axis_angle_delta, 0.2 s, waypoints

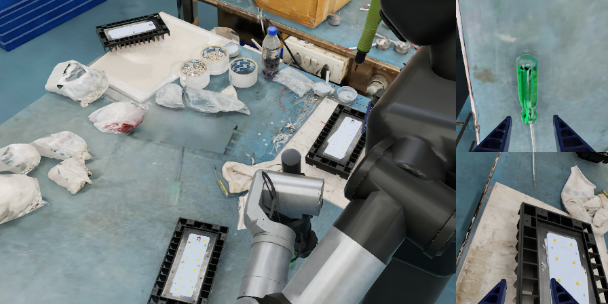R 174 -255 75, 15 85 -50, 89 10 43, 39. L 179 143 36, 1 -17 -99, 99 12 -1, 37. Camera -65 723 1004, 39 -56 -73, -82 -57 0

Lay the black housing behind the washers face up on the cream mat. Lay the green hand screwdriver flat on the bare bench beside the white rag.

right position: -0.9 0.0 1.8; rotation: -0.35 0.58 0.74 0.4; gripper: 4.0
left position: 0.9 0.1 1.8; rotation: 0.17 -0.95 -0.24 0.5; gripper: 3.8
